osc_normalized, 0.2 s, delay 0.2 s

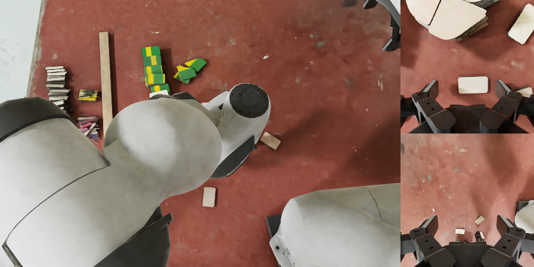R 323 -427 357, -2 0 -100, -100 -1 2, 85. L 238 -159 23, 0 1 -100, 40 -91 -1, 85. Camera 6 -21 966, 30 -7 -95, -23 -97 0

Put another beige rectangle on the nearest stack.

[0.000, 0.000, 0.000, 0.000, 0.000, 0.000, -1.00, 0.000, 0.001, -0.003, 0.000, 0.000, 0.000, -0.99]
